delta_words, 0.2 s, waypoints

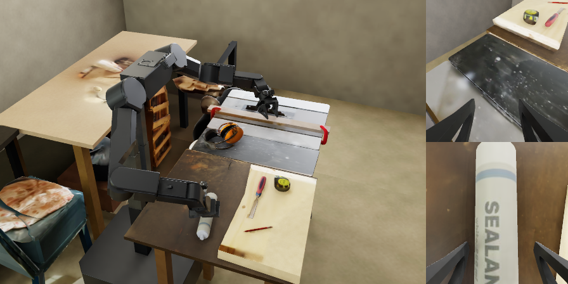R -20 1227 1268, 23 86 45, 97 -18 -15, 77. L 306 1131 1890, 30 51 -81, -94 0 -35, 53. Camera 1262, 0 56 83, 100 0 0

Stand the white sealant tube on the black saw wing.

R left 3 down 8 near 2 tipleft 1 close 2 L up 1 tipaway 0 open 1
